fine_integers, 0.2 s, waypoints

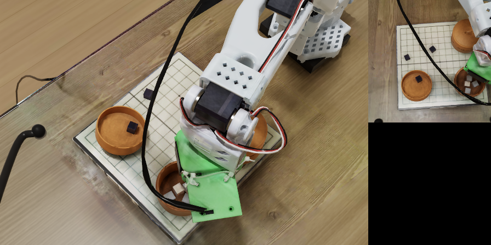R 259 72 49, 5 1 -100, -84 55 -4, 4. Camera 396 202 567, -30 -34 -89, -75 66 0
25935,7164,4890,-14700,27162,-253,421

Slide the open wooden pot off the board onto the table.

25208,8157,6013,-14444,27817,-107,0
